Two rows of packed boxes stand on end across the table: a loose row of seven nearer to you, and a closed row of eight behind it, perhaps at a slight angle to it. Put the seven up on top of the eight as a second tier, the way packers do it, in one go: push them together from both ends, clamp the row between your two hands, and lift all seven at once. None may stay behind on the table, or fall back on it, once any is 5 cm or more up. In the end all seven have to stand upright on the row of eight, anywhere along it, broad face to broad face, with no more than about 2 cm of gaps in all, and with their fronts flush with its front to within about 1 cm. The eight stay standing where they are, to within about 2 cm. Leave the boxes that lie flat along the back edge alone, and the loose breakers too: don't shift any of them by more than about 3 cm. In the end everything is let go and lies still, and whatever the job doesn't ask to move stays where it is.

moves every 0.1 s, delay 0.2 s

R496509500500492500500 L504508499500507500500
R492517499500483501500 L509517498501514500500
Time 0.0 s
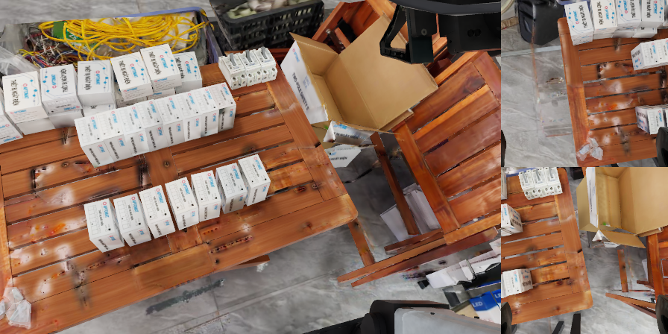C562 R554562322485585550597502524098 L419565291491588547597496525098

R484527499502472501500 L517529497502523499500
R479530497504464502500 L522532495504529499500
R473536495505459503495 L528537494505533499495
R471538495506456504495 L530540495505535498495
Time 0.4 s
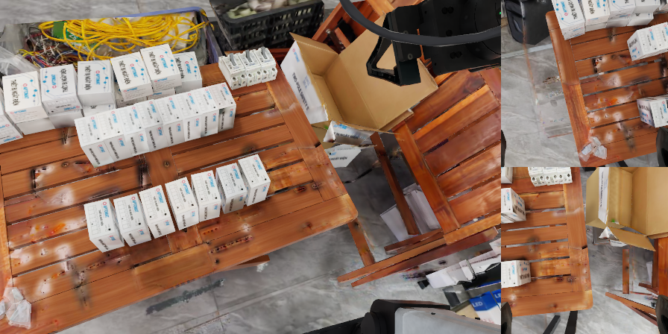C562 R553569322480587545594504534098 L421571291496589546599496516098

R470540494506455504494 L532543496505536498494
R470540494507455505500 L532543497506536498500
R469542495506455505500 L532543497507537498500
R469544495505455505500 L533542497507537498500
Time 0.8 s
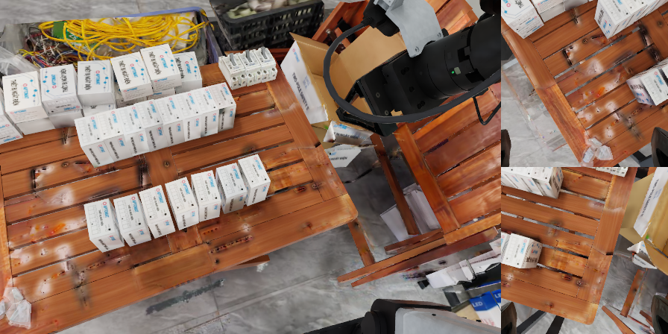C562 R546587320460586532570506571091 L430588289515588545598494481092

R470544496506455505494 L533542498507537498495
R469544495506455506494 L533543499507537497495
R469544494506455506495 L533545500506537497494
R470544493506455506500 L533547500506537496500
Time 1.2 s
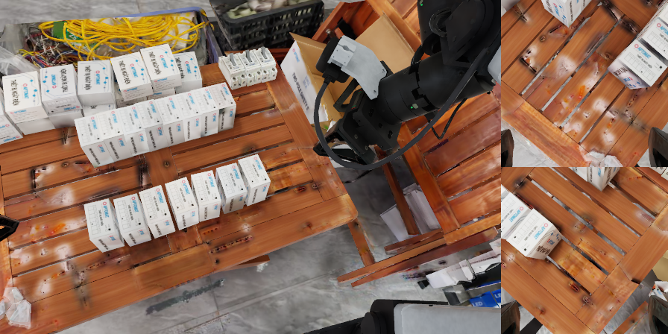C562 R540603319448585512536509593086 L438604287530587540586494449087

R472541492507455507500 L530543500506536496500
R475538492507456507500 L529540500506536496500
R479530494507461507500 L524531501506532496500
R482524497507466507500 L521524502506528496500
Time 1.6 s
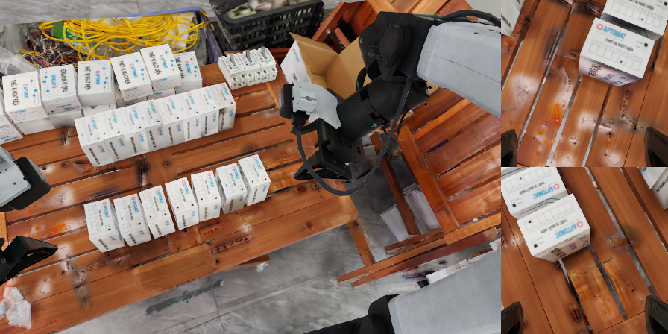C562 R534618317445583491499510600083 L445619288542586530566493425083

R487510503507477506500 L515513502506519496500
R490500508508486506500 L511504501505511497500
R492493509507493505500 L508499501505506497500
R493493508505496504500 L507498501503504497500
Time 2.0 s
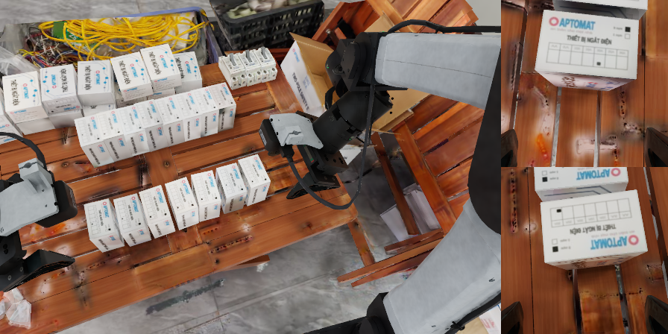C562 R530629314448581472464509593083 L450629288551584518542493410083

R493493509505497504500 L507498501503503497500
R493493509504498503500 L507498501502502496500
R494494507503498503500 L506499500502501497500
R495496504502499502500 L504500500
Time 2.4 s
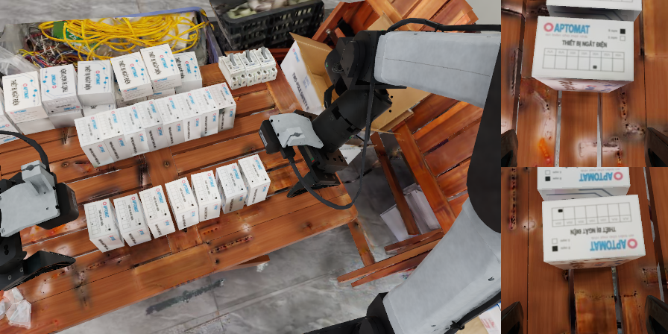C562 R530629315448581473461505592083 L451628288552584518539496408083

R497498501 L502500499
R499500500
hold
hold
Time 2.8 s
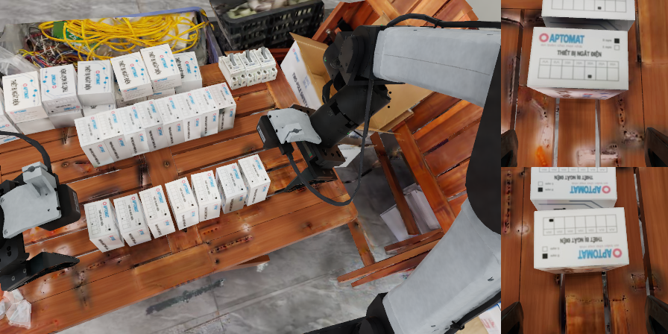C562 R528628316446580474459503591083 L452628288554582518538496408083

hold
R495511494498501500500 L506509500497499500500
R490522487496501500500 L513519500495499500500
R484527478493501499491 L520524502494500500491
R481527473491502498491 L523525504493499500491
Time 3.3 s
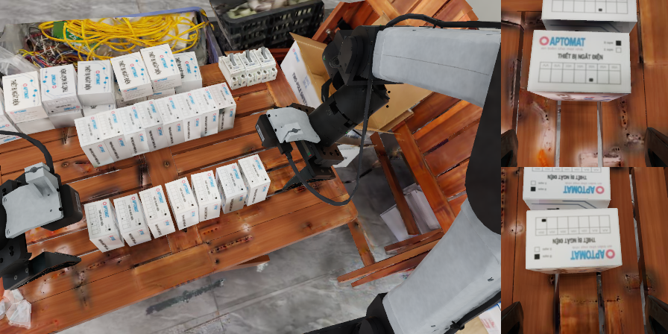C562 R527629318446581476459499591083 L454629289554582519537497407083

R483517478493502499485 L518517505495499500486
R487509483495502499489 L513511503495498501490
R493505487496502499475 L506507501496497501475
R497503489497502499480 L502506501497497501479
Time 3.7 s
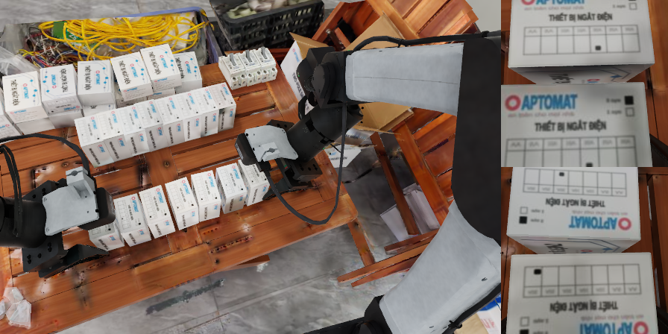C562 R521634314446580474456500590069 L461635291555582516533497406069

R500502491496502499490 L499505499496497501490
R500502490496502499494 L499505498495497501494
R496500489497503500494 L504502500497496501494
R491497487497504500494 L508499502498495501494
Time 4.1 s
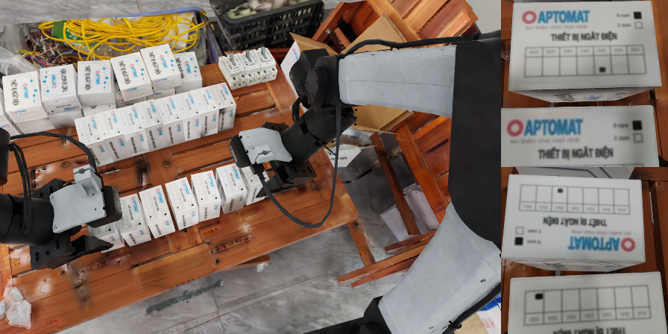C562 R519635313446580474457501590051 L463635292555582517533497406051

R489497484497504500504 L512499502498494501504
R488497483496504500490 L511498502498494501500
R489497484497504501490 L511498503498494500500
R489497485497503501504 L512498504499495500500
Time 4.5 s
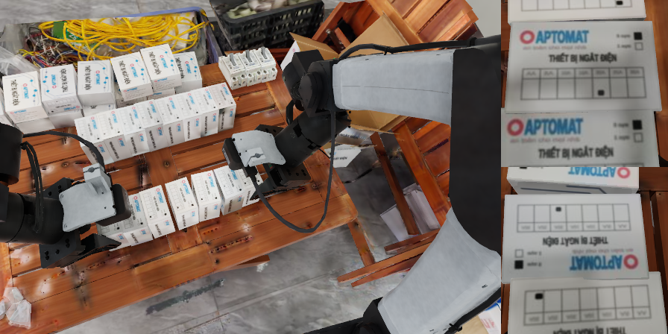C562 R516635311446580474458500591051 L466635293555582518534497406051

R488494484496501504500 L513494504500497497500
R486491483495500507500 L515491503502500495500
R476484477493497513500 L525482505504504488500
R465477470490496519500 L536474506505508483500
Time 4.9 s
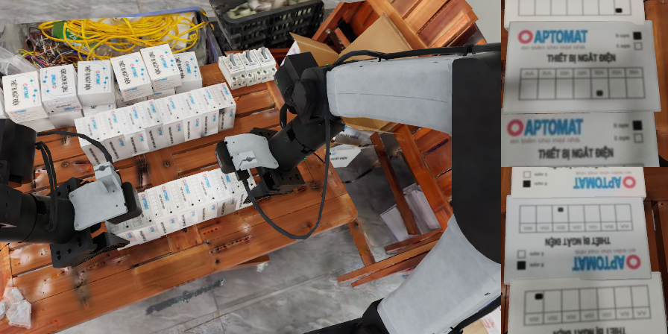C562 R514635310446580475459501591051 L468635293554582519537497407051

R466478471490496519500 L535474506505508483500
R467478471490496518500 L534475506505507483500
R467478471490496518500 L534475506505507483500
R467478471490496518500 L534475506505507483500
R467478471490496518500 L534475506505507483500
R467478471490496518500 L534475506505507483500
R467478471490496518500 L534475506505507483500
R467478471490496518500 L534475505505507483500
R467472477493496519500 L535466510507508482500
R466465482495496520500 L535458514510508480500
R465455484496496521500 L535447515511508481500
R464445487497496521500 L535437516511509481500
R463433489497496521500 L535425518512509481500
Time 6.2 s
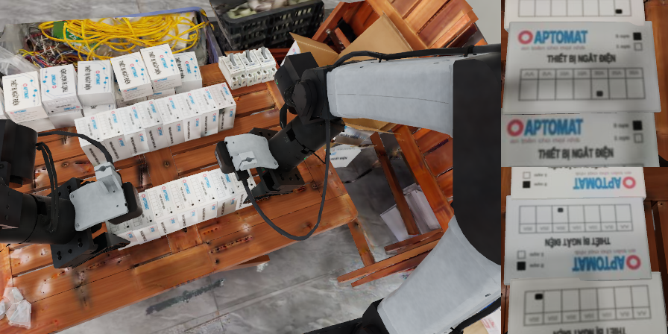C562 R514635310446580475459500591051 L468635293554582519537497407051

R462427491498496522500 L534419519513508481500
R462424492498496522500 L533417520513508481500
R461424491498496522500 L531417519512509481500
R458433497496495521500 L529426525510509480500
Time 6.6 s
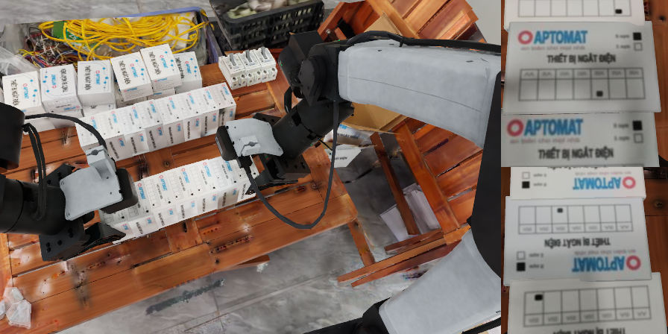C562 R514624310446581475459501591051 L468624294553582519538497407051

R455441501494495521500 L527435530509508480500
R451450509494495521500 L526444539508508479500
R448459512492494521500 L525452542507509479500
R445464517492494521500 L524458547507509479500
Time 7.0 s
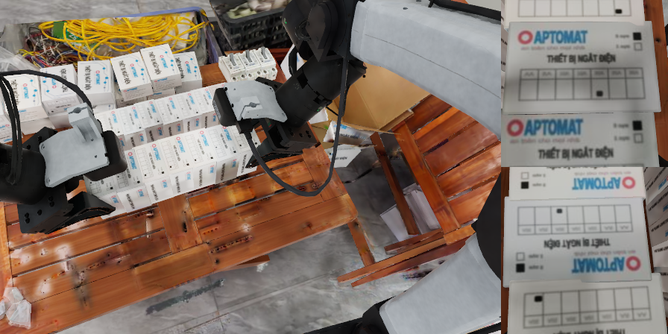C562 R512612315446581477460499592051 L467612298553582520538499407051

R442465520493493521500 L525460551508508480500
R439468520494493521500 L525464553509508480500
R438471518494493521500 L527466551508509480500
R439474511493493521500 L530470546508509479500
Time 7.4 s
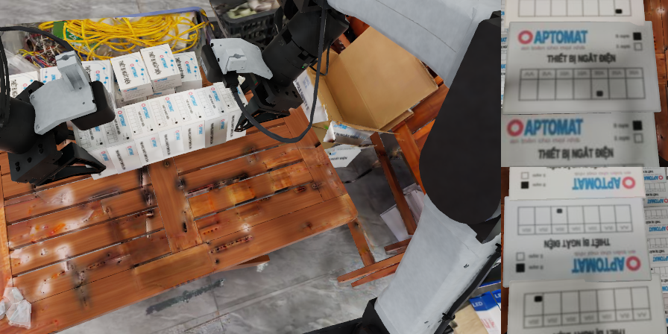C562 R508609328446581476459500591051 L462609311554582519538497408051

R440476506493493521500 L532473542508509479500
R443479497492492521500 L536475533508509479500
R444481490492493521500 L538476528508509480500
R448485481491493520500 L541481518506509480500
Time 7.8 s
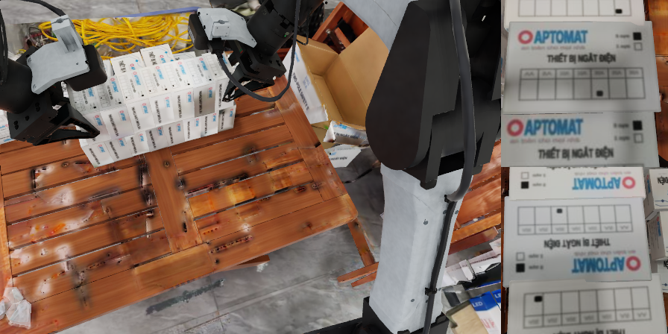C562 R503610342446581476459499591051 L458610325553582520539498408051

R450489475491493520500 L543486511505509479500
R451484474491493520500 L544481509506509480500
R451480471491493520500 L544477508507508480500
R452479470491493520500 L545476506506509480500
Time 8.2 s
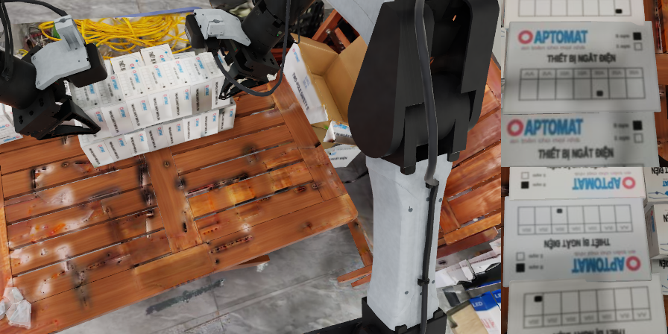C562 R501614346447581475459501591051 L456614329554582519538496408051

R452478470491493520500 L545475505506509479500
R452478469490493520500 L545475505505509479500
R452478469490493520500 L545475505505508479500
R452478470490493520500 L545475505505508479500
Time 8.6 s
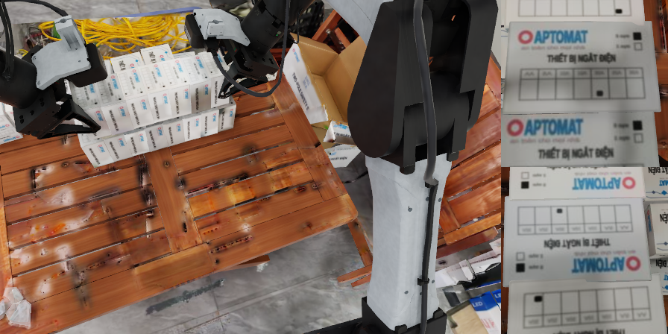C562 R501614347446581476459500591051 L456614330554582520538497408051

R452478470490493520500 L545475505505508479500
R451484470489493521500 L546479505506509479500
R449489471489493522500 L546482506506510478500
R451494470488493520500 L545487504504509479500
R454498467487493518500 L544491502503509480500
R455493467487493517500 L545486502503509480500
R454490467488494518500 L545484503504509481500
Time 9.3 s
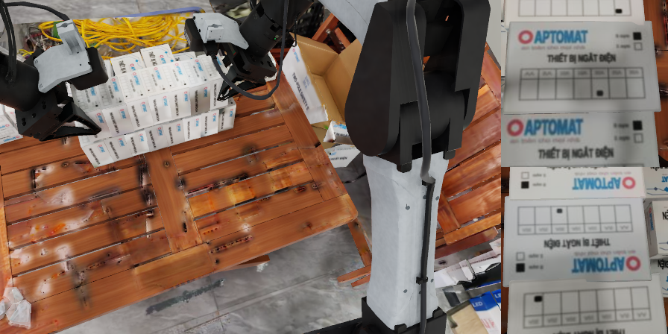C562 R501616347446581475458500591051 L456616330554582520538497408051

R454490468488494518500 L545483503504509481500
R455490467488494518490 L545483502504509481500
R455491467488494517504 L545483503504509481500
R455490467488494517500 L545484502504509481500
R455490467488494517500 L545484502504509481500
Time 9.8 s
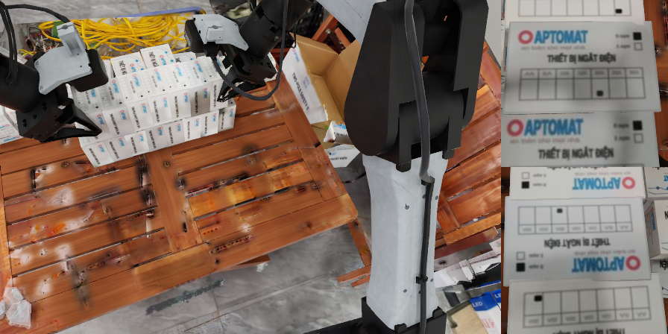C562 R501617347446580475458500591051 L456617330554582520538497408051

R454490467488494517500 L545483502504509481500
R470491478492496512500 L531485503503506486500
R486492488495499507500 L517487503503503492500
R496496494497501503500 L507492502502501495500
R506500500499502500500 L497496501500499499500
R505500499499502500518 L498496501501499499518
R505500499499502500518 L499496501501500499518
R503499498499500500527 L499497499500500499528
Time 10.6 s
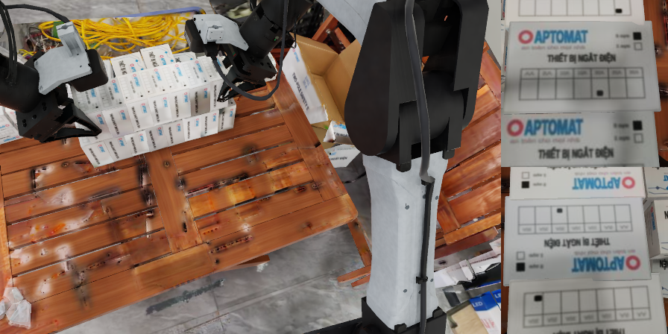C562 R501617347446580475458500591054 L456617330554582520538497408054

R501498498499499500517 L498498498500501500517
R511494503500499501513 L488495494500501500513
R521490508501499501506 L478491490500501500506
R532485512502499501500 L466482486
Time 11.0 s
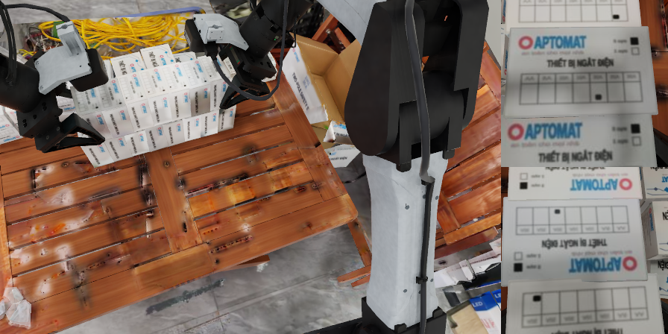C562 R501616347446580475458499591085 L456616329555581519537497407086

R543483517503500502500 L458474486503500501500
R542480513504500502500 L463464487506501502500
R537478507505499502500 L470458488509501503500
R522485502504499501500 L482465494509502503500
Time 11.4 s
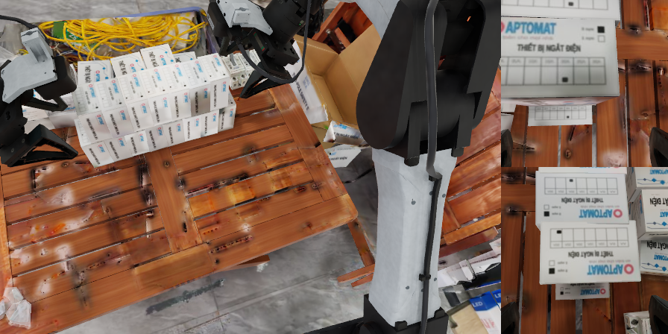C562 R510610350444580476458497591089 L447615322557581514538489408090

R511490500503499501500 L489475501508502503500
R505491499 L494485504505501502500
R504492498 L495489503503500501500
R504492499 L495489503503499501500
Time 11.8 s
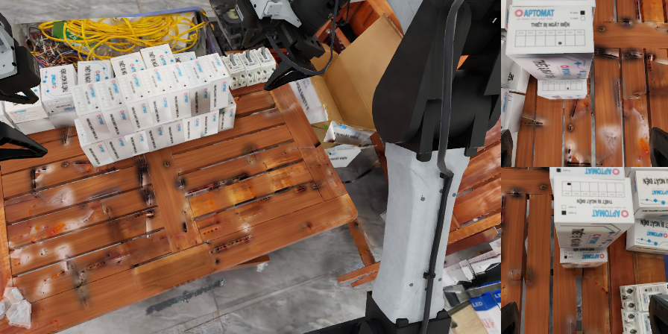C562 R517607352444580478458495590089 L442608319556581517537494407090

R503491498 L495489504503499501500
R503492498 L496491503503499501500
R501492499 L497493501
R501493499 L498495500
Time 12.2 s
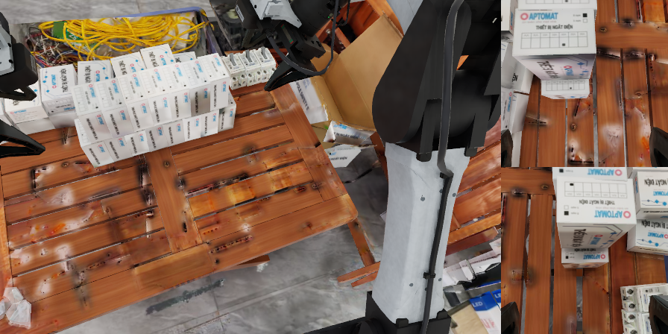C562 R517607352444580478457495590089 L441606320555581518537496407090

R501496499 L499496500
L500498500
hold
hold
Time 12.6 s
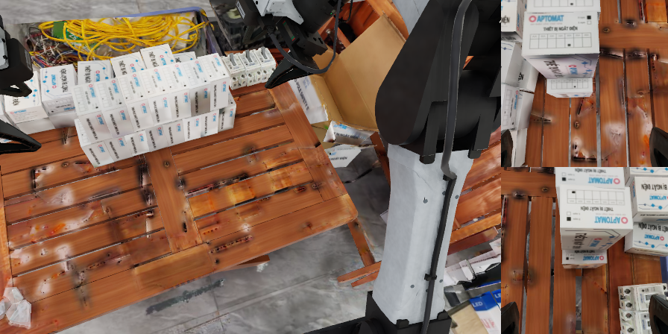C562 R517605351443580479457493590089 L441605320555581520537497407090

hold
hold
hold
hold
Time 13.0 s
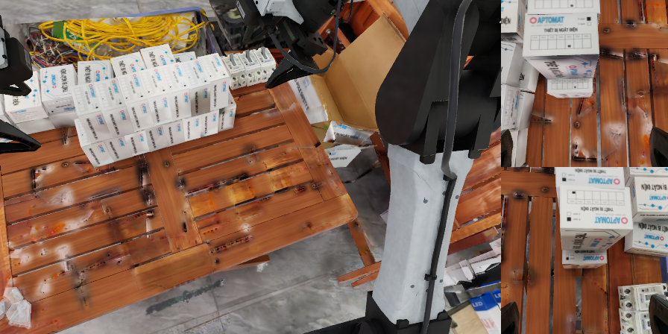C562 R517605351443580479457493590089 L441605320555581520537498407090

hold
hold
hold
hold
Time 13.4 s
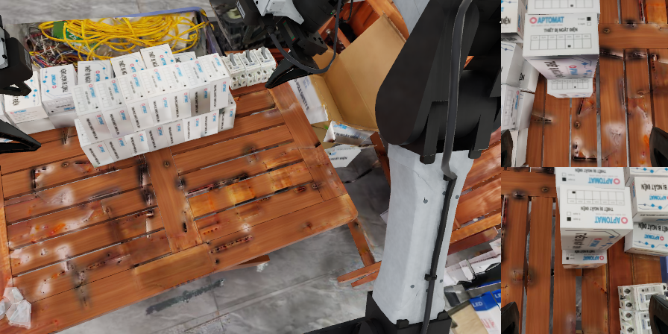C562 R517605351443580479457493590089 L441605320555581520537498407090

hold
hold
hold
hold
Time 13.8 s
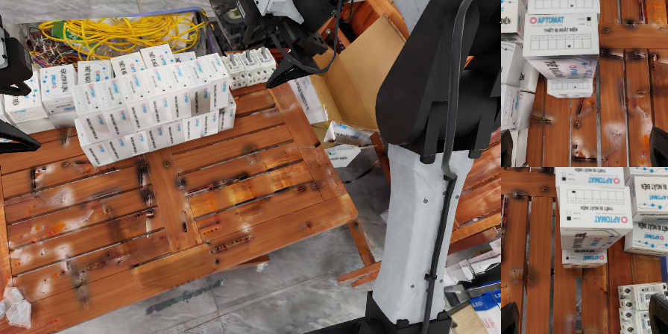C562 R517605351443580479457493590089 L441605320555581520537498407090

done
